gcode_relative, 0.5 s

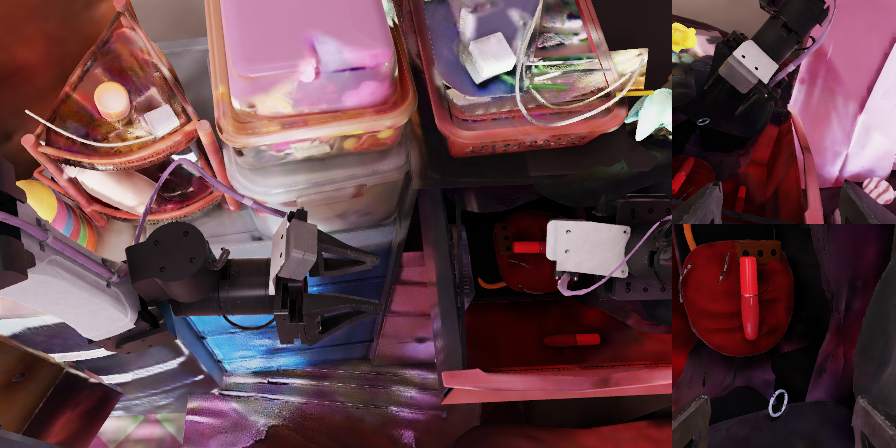R 414 -362 262, 47 26 -85, 81 24 53, 59. L 258 -121 333, 30 -95 4, -93 -29 21, 50. Camera 40 -154 941, 40 12 -91, 29 -96 0

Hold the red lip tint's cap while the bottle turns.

T1 G91 G1 X-0.3 Y-0.2 Z1.0 A0.0 B0.3 C0.2 S59.7
T2 G91 G1 X0.0 Y0.0 Z0.0 A0.0 B0.0 C0.0 S50.4
